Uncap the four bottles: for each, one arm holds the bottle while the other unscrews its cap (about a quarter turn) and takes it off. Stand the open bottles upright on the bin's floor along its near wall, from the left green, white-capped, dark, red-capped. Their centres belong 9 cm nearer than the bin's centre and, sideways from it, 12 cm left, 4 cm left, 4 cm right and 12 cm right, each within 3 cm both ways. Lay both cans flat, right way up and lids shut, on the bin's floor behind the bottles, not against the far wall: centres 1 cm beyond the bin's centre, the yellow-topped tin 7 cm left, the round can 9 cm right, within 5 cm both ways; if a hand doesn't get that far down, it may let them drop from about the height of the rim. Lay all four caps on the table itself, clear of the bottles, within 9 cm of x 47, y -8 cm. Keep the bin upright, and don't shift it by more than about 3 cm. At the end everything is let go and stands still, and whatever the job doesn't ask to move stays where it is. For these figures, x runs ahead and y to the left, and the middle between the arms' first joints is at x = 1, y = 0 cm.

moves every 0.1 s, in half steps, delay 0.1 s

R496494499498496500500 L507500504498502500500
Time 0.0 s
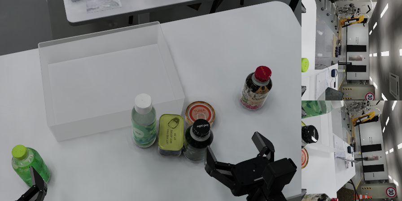C559 R544685339466507594594509533108e588659207 L431677318470494595595498530106e469662184

R493488496497494497500 L513502505
R485474492491486494494e567488514 L532502512494508499500e463498491
R478466490487478493494e590482526 L545504517490512498500e449496490
R472450489489470487490 L558502522490518500500
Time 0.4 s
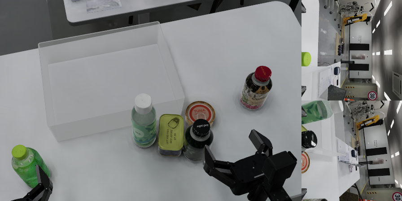C559 R542682339460513591592510539105e595658209 L435678319473498596596498527106e466662183

R468444486487468485493 L566504524488518497500
R470434489489466485490 L566502526488516497495e459498509
R471434493489466485493e560482566 L566500526488516499495e447498514
R470434495490468483490e551482580 L568500527487520501494
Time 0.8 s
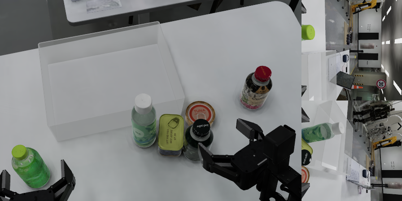C559 R535673335442528576581508559094e608655217 L448680324484508598599498516104e460662184

R470432495492468482493 L567498529490518500500
R470430495494466482490 L565500528490516500500e466500531
R470430497494466482493 L565500528488516499500e459498535
R471428499496468481489 L565498528489518502500
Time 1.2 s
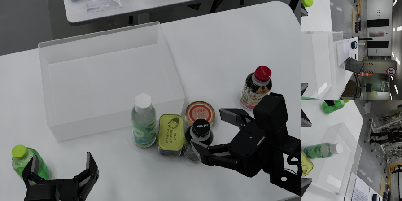C559 R528663331430543556565506576083e616651235 L461682329496518598600499504100e454662188

R469428499498468481493 L567496529489518502500
R469430499498468481490 L568500527487518501494
R469430499499468479493 L567496529489518502494e482498549
R473436502500470482491 L567498529489518502494e480496555
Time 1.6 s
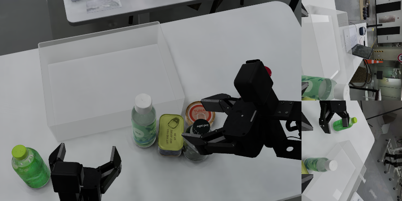C559 R522651328425556536545503589072e616643257 L475683334508527596600499492097e451662196

R477440503502474484494 L563500530489516503500
R488466505500488490500 L537498517494510501500
R494478507503494497500e511462530 L535496517496510501500
R494488501500494498500e518464521 L539504516491510502500e488494540
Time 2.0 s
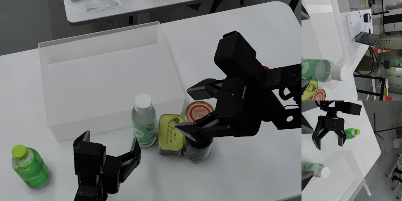C559 R517642327425563523530501595065e615633272 L486684338518535592598500481093e449661206

R502490507501496494500 L543498519494510501500e487492544
R501492504 L519498513497506503500
R501496502 L514502510497504503500
Re514482503 L518504509496504501500
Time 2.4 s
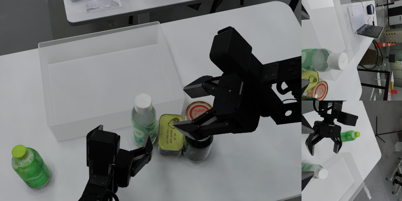C559 R517641328427564522529499596065e616629275 L491684341522538590597500477093e448660211

Re517478504 L522500510496506501500
R506500508 L521498507496506499500e488492524
R503500505 L517498506e484492523
L507500506500502502500
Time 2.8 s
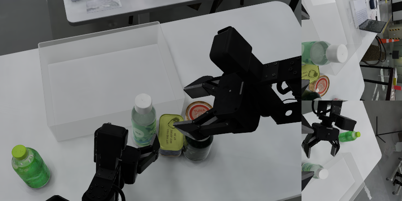C559 R517641328427564522528500596065e619626275 L496684342525541588596499473093e447660215

Re514482503 L509502506497504503500
Re516478504 L511502507
R505500505 L511498507
L508500502
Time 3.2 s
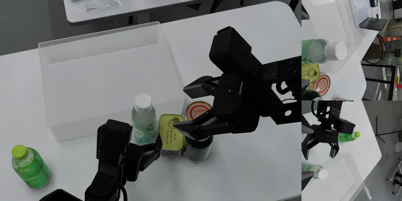C559 R517641328427564522528500596065e620624276 L498684343526542587596500472093e446659217

Le490496506
Le490496506
hold
hold
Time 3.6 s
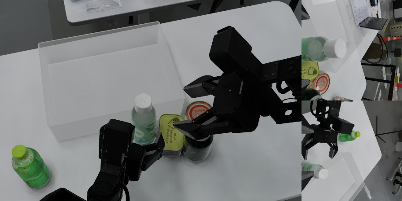C559 R517641328427564522528500596065e620624276 L498684343526542587596500472093e446658218

hold
R498504501 L502504511500502500494
R493508502 L505508520500502500494
R482516506 L512514536500500500492
R469522507 L519520550500500500495
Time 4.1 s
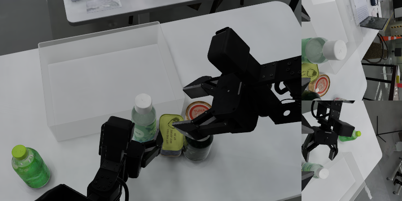C559 R516643329427565523529499596065e619625276 L498687347526542587596500471087e447657222

R466524506 L518520552500500500494e514486551
R466524506e483502512 L515518547e509484549
R474516504e491496510 L510510533502502500484
R485510503 L510504519500502500485
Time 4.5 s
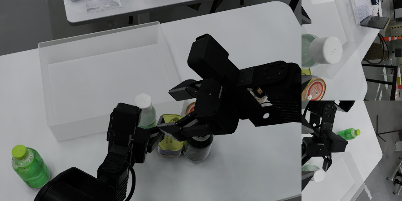C559 R510648330427564522529500596065e616626278 L501691355526542587596500471080e449656229

R493502502 L506502508500500500465
R496500501 L505498503500500500472
L504500501500500500483
L502500500500500500486
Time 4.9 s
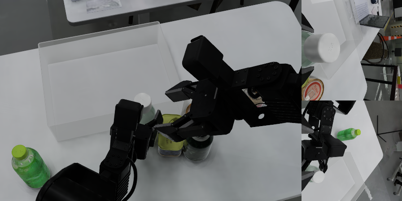C559 R509649330427565522529500596065e615626278 L501691357526542587596500471057e450655231

L502500499500500500486
L502500499500500500486
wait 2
L502492499
L502484499
L499468494e474490506
L494452490e464488504
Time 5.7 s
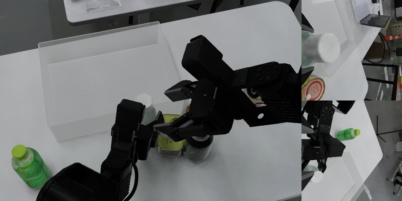C559 R509648330427564522529500596065e615626278 L502690355526544586596499472057e449655231

L492440484
L492434473
L490438465502504499490
L491444461502506499490
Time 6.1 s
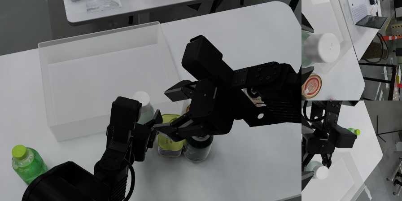C559 R509648330427564522529500596065e615626279 L500679349527544586595500470057e442653229

L501454461502510499490
Re506490501 L509466463502514499490
Re507490504 L509474469502514499490
R505502503 L510480476502514500490
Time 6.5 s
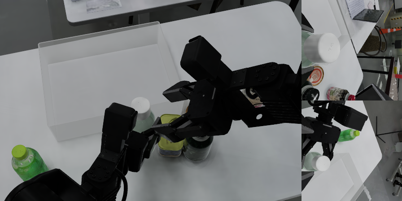C559 R508648330426564522528500596065e615625279 L501673341535543583592500462057e436652225

R504502501 L511484480502514500490
L512486486502512499490
L509486490502510499490
L509486490502508499490
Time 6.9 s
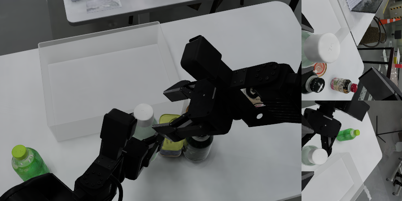C559 R508648330426564522528500596065e616625279 L503672338541543580589500455057e433651224

L508486494502506499490
L508486494502506499490
L508486492502508499490
L508486494502506499490
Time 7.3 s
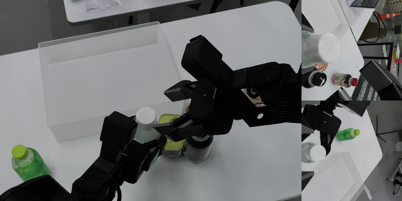C559 R509648330427564522529500596065e616624279 L505671335545543578587500450057e431650223

L504488499
L503488503
L501490502
L501490502
L501490502
L501490502
L501490502
L501492502
